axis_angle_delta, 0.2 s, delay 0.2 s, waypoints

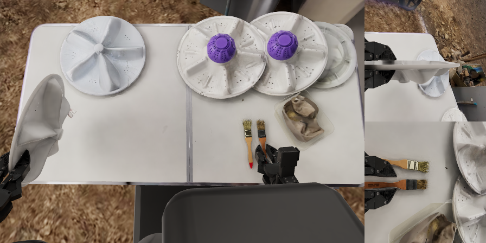R 241 -217 21, 64 6 -77, 10 -99 1, 23. L 176 442 268, 76 1 -64, -19 -95 -23, 15. Camera 148 57 892, 20 1 -98, 4 -100 0

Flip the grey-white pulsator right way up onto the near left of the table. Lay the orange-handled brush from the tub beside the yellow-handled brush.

right position: 0.1 0.2 2.6; rotation: 0.21 -0.89 0.39 0.5; gripper: 2.4
left position: 0.6 1.1 1.2; rotation: -0.76 0.18 0.63 8.7; gripper: 0.0
